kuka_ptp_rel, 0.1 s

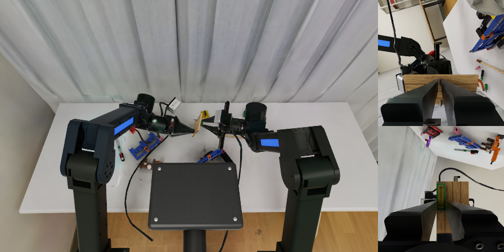R joints 6 126 63 39 -69 -38, 436 -31 195, 22 96 -17, -95 17 -28, 14. L joints -10 128 85 -34 79 3, 392 11 209, -11 -97 -20, 30 16 -94, 4. Camera 21 13 852, 52 1 -85, 2 -100 0

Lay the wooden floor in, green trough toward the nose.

R: GRIP(0.0)
L: PTP_REL {A1 -0.01, A2 0.10, A3 0.34, A4 -0.61, A5 0.13, A6 0.44}
L: GRIP(19.3)
